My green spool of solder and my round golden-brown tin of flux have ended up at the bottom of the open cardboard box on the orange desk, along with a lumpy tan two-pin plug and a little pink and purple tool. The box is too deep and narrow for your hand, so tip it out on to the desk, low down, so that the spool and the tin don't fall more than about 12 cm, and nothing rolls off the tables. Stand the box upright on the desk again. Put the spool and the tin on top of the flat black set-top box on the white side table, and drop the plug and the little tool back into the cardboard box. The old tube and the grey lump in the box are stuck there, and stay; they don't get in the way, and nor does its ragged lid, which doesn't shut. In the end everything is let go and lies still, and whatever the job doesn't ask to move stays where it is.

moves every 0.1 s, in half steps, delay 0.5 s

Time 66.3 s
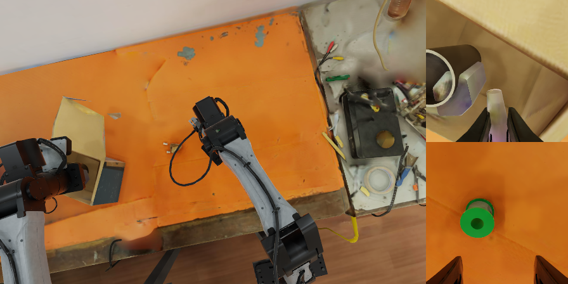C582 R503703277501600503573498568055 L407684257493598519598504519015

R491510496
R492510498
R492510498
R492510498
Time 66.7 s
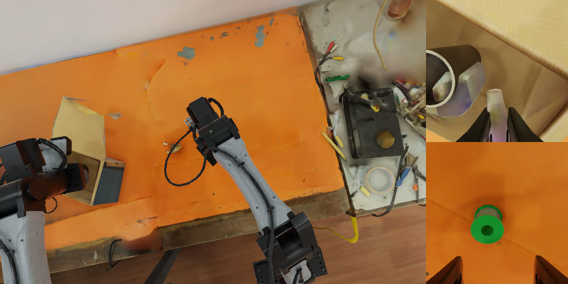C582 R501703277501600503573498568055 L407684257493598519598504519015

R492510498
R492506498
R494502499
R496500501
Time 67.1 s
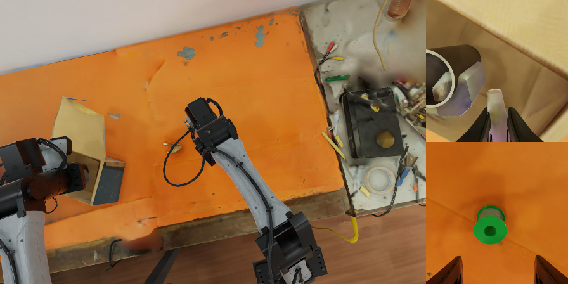C582 R500703277501600503574498568055 L407684257493598519598504519015

hold
hold
hold
hold
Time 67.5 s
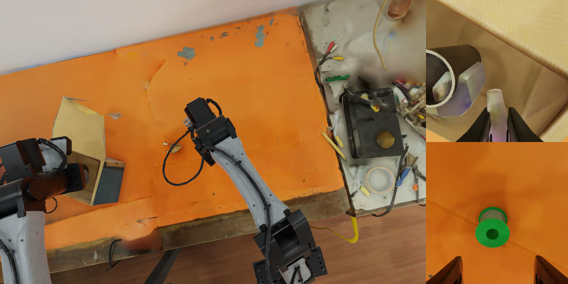C582 R500705276501600501574499567055 L407684257493598519598504519015

R498526500 L500502500498500500522
R498554498 L500502500498500500522
R501580494 L500502500498500500518
R501592494
R500576498 L500488500
R498556502 L500476500
R497530503 L500456500
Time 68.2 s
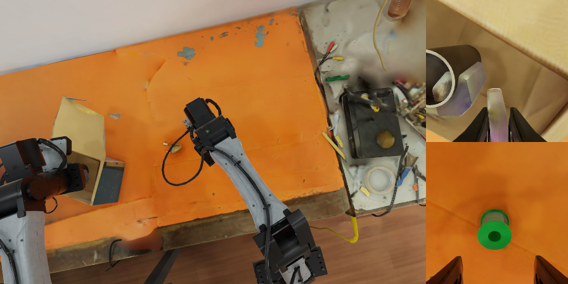C582 R499706277499600502574499567055 L407684257493598519598504519035

R500516500 L500440498
R503514497 L503454495
R506514491 L504478491
R506512489 L505500489495500497500
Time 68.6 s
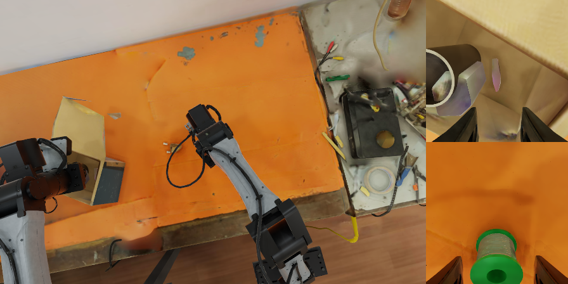C582 R499718276500600501574499567055 L407683257493598518598503519035

R509514488 L504502491
R506510489496500499460 L503500497
R504508493498500500460 L503500497
R501502496500500500465
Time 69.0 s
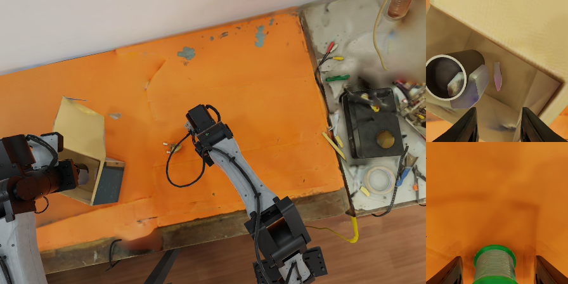C582 R498719277499600503574499567055 L406675258492598521598504519035

R503502497500500500468
R503502497498500500468
R503502495498500500468
R503480497
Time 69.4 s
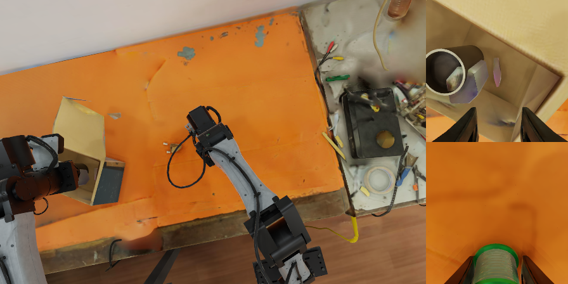C582 R499720276500600502574499567033 L407676257493598519598503519035

R503460497
R502458498
R502444498
R496432507
